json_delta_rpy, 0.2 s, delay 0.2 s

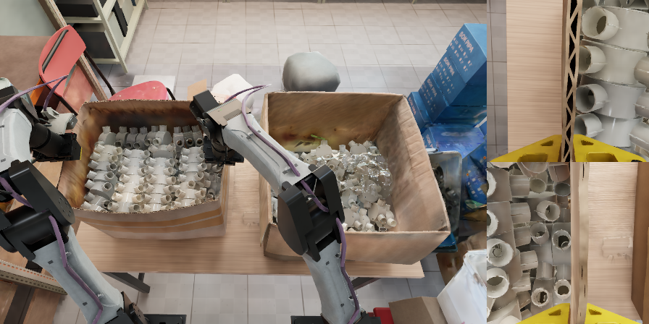R 409 45 329, 24 5 -97, -1 -100 -6, 4. L 413 458 333, 25 -5 -97, 7 -99 7, 4. Camera -15 -10 993, 53 0 -85, 1 -100 0

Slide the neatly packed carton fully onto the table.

{"right": {"position": {"x": -0.3, "y": -0.1, "z": -7.4}, "rotation": {"roll": -0.2, "pitch": 0.0, "yaw": 0.2}, "grip": 0.00}, "left": {"position": {"x": -0.2, "y": -0.8, "z": -7.1}, "rotation": {"roll": -0.2, "pitch": 0.0, "yaw": -0.1}, "grip": 0.00}}
